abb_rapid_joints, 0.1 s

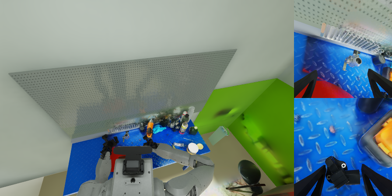R joints -38 -52 79 111 -70 -33 -30, 485 -80 44, 50 33 -80, 62 -78 6, 63. L joints -20 9 2 -135 62 45 -47, 452 258 211, 80 2 -60, 32 -86 40, 89. Camera -51 -47 1318, 70 -2 -72, -1 -100 2
T_ROB_R: MoveAbsJ [-37.8,-52.0,79.1,111.2,-69.6,-33.0,-30.0], vmax, fine, tool0;
T_ROB_R: g_MoveTo 63.3;
T_ROB_L: MoveAbsJ [-20.4,9.0,2.4,-135.2,61.9,45.4,-47.4], vmax, fine, tool0;
T_ROB_L: g_MoveTo 89.3;

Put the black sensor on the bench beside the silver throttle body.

T_ROB_R: MoveAbsJ [-37.0,-46.2,77.0,108.6,-74.7,-34.5,-36.5], vmax, fine, tool0;
T_ROB_R: g_MoveTo 22.3;
T_ROB_L: MoveAbsJ [-20.7,9.2,2.3,-135.0,61.6,44.9,-46.9], vmax, fine, tool0;
